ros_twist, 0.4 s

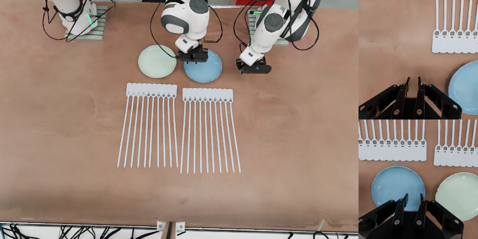R 233 85 64, -1 0 -100, -2 -100 0, 40. L 269 359 41, -1 0 -100, -1 -100 0, 27. Camera 860 20 1022, -31 1 -95, -2 100 1

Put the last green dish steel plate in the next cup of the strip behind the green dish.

finished: true
